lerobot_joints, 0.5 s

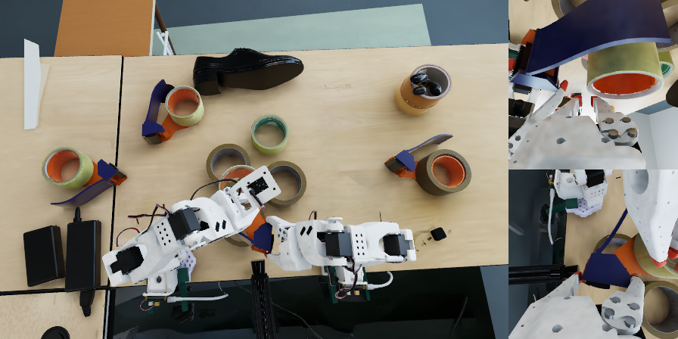R joints -92 -46 10 88 -84, 14 -21 155, 0 54 -84, 100 1 1, 53. L joints 64 -28 -9 86 97, 89 7 183, 25 -58 -78, 89 44 -4, 10. Camera 6 14 696, 26 -3 -96, -5 -100 2
{"right_j1.pos": -92.0, "right_j2.pos": -45.6, "right_j3.pos": 10.4, "right_j4.pos": 88.4, "right_j5.pos": -83.8, "right_grip.pos": 46, "left_j1.pos": 64.1, "left_j2.pos": -27.6, "left_j3.pos": -8.8, "left_j4.pos": 86.0, "left_j5.pos": 96.6, "left_grip.pos": 9}

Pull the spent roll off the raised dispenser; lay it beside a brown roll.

{"right_j1.pos": -92.0, "right_j2.pos": -45.6, "right_j3.pos": 10.4, "right_j4.pos": 88.4, "right_j5.pos": -83.8, "right_grip.pos": 10, "left_j1.pos": 64.1, "left_j2.pos": -32.7, "left_j3.pos": 3.1, "left_j4.pos": 80.2, "left_j5.pos": 96.4, "left_grip.pos": 9}
